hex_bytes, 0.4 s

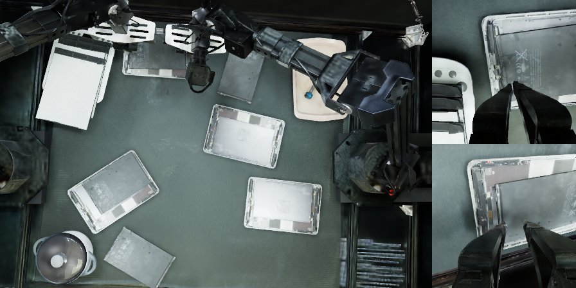R -41 797 303, -34 94 4, -94 -34 2, 19. L -177 805 303, 3 100 0, 100 -3 -8, 0. Camera 840, 6 100 7, 100 -6 0

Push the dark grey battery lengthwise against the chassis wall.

80180980C800800800B4F8158058567F1801803FFF
